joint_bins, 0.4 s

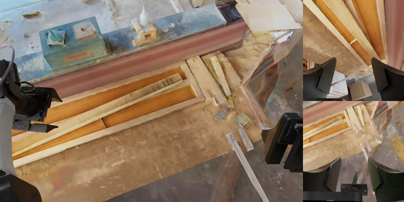R joints -25 66 114 -82 -22 -10, 211 -264 437, 86 2 -51, -1 -100 -6, 61. L joints 19 104 99 -71 6 -66, 374 304 191, 27 -3 -96, 96 -10 27, 79. Camera 51 -14 882, 47 1 -88, 0 -100 -1

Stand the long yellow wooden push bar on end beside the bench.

125 120 129 129 126 129 176 133 142 113 148 129 80 228
